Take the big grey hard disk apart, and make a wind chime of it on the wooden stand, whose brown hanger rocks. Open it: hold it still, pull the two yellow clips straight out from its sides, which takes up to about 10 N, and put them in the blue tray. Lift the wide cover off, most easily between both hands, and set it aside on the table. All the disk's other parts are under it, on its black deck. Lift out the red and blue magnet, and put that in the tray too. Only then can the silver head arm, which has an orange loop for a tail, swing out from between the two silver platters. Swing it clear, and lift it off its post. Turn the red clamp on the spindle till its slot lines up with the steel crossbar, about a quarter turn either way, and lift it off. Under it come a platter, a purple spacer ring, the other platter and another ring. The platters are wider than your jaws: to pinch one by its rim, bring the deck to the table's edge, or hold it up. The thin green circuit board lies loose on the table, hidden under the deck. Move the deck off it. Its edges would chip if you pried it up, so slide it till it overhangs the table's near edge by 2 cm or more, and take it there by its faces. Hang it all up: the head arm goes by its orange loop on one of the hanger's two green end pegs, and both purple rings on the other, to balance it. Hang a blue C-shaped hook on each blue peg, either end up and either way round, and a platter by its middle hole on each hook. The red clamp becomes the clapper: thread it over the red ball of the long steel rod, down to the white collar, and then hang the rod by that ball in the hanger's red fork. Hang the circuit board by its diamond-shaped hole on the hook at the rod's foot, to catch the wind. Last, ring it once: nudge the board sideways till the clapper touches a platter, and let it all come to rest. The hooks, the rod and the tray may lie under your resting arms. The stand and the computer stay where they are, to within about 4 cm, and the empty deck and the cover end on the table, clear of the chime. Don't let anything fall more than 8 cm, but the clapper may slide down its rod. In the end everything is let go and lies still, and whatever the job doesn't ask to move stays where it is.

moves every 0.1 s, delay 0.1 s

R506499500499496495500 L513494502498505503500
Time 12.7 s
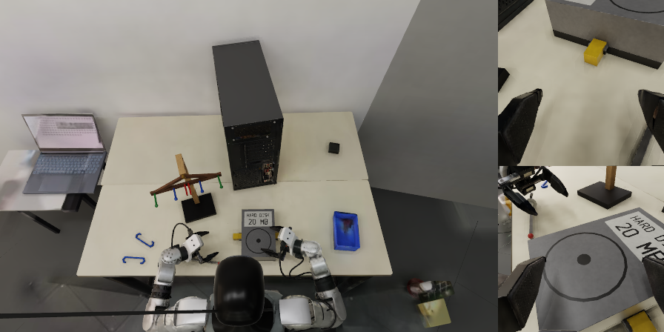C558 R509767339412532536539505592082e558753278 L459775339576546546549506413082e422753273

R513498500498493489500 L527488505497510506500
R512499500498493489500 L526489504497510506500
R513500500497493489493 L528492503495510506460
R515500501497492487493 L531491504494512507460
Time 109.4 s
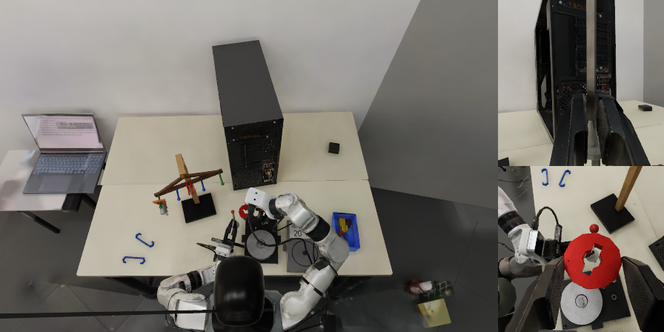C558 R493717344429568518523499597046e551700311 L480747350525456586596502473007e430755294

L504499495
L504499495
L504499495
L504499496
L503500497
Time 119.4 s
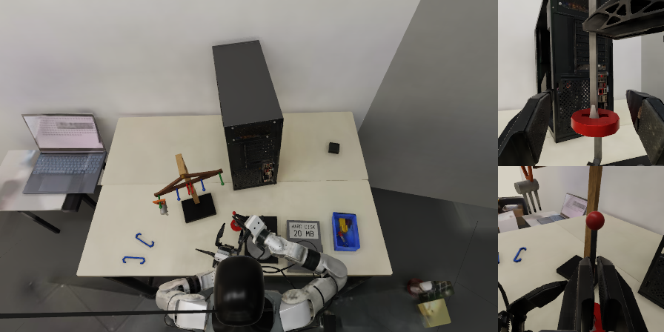C558 R481736349422507562562494578004e558737303 L479750343526455586596502472061e429756289

L481513478500496499500
L483513482500497499500
L477509492499493498500
L467509498498489498500
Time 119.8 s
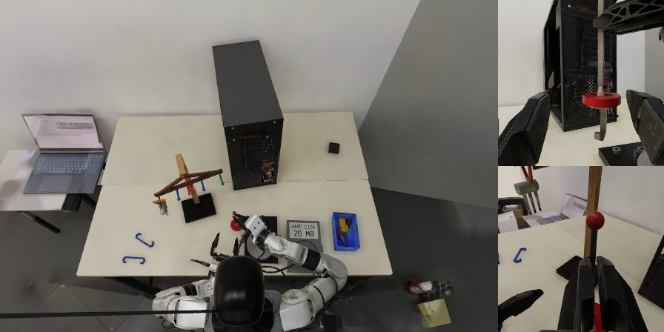C558 R481736349422506562562494578004e558737303 L473753338521454587597500477061e427756284

L461512499497487498500
R487493502500504499496 L460513500495486497491e496501480
R474487504500508498496 L460514500493485496491e497501479
R473491503499508497496 L466511501493487496494
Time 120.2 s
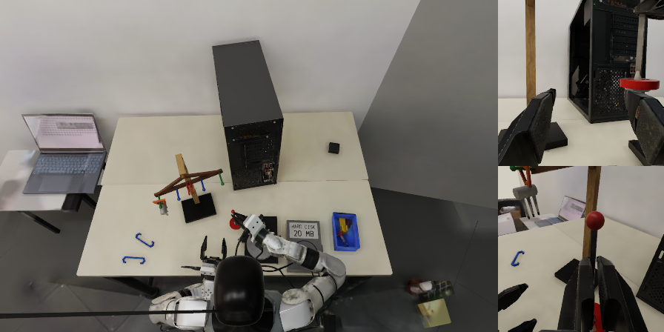C558 R476731349424503565564493576004e554737307 L459758337504459591600496494054e425756280

R475497504497509495496 L469511503492487496475
R473495507497511496496 L468515502490486495475
R474494506498509496496 L472514501490488496486
R476496508498511495496 L473514500489489496500e497498486
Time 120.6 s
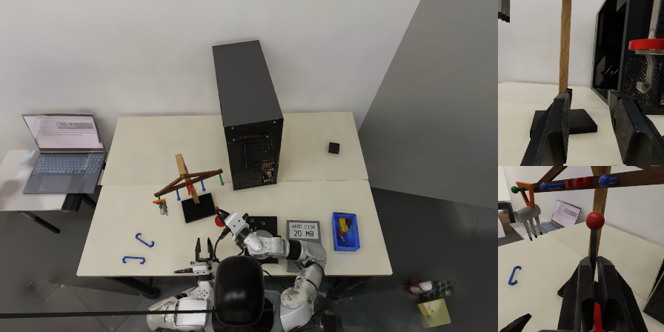C558 R466726350429505570570493571004e542736316 L451760338491466593599493507029e424755276

R474493509498512495496 L472515500487488496500e497497484
R475494506498510496496 L475513500489489496500
R476494509498511496496 L477511502489490496500
R473492510499512496496 L476514500487489495500
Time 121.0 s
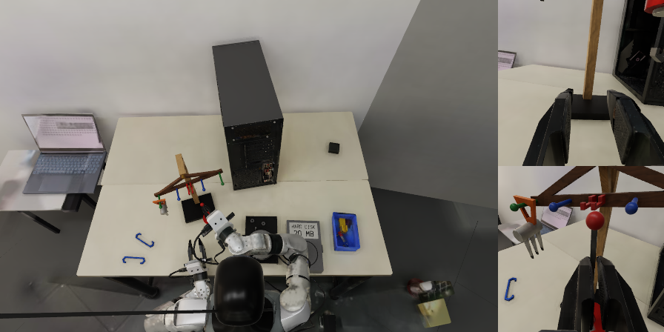C558 R456722352439509579578491561004e526731321 L442765339475479595597490523028e423754272

R475492507499510496496 L478514499487491495500
R490499508499508497496 L477516499486490495500
R500504507500505497496 L474517499484488494500
R501503503 L471519498481487493500e493491494
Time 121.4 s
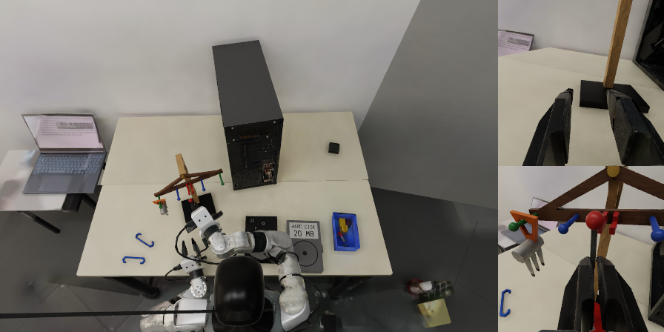C558 R449719353445511583583491556004e517727322 L434769340464495593593489535028e420751272

R499502501 L471519498480487493500e492490494
L472517498480487492500
L473515499481488492500
L473515497481488491500
